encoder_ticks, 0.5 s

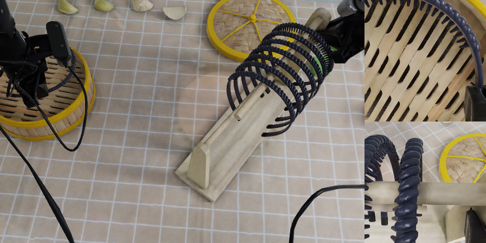R joints -4 126 -118 50 66 -77, 544 -187 194, 42 67 -62, 86 -52 2, 11. L joints 7 113 -96 -6 72 72, 419 321 104, 8 -7 -99, -90 -43 -4, 3. Camera 6 0 753, 50 6 -86, 12 -99 0
2001,3482,702,2616,2802,1173,11,2129,3335,953,1977,2870,2873,3

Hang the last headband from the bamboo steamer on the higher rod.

2001,3482,702,2616,2802,1173,6,2128,3329,947,1983,2875,2868,0
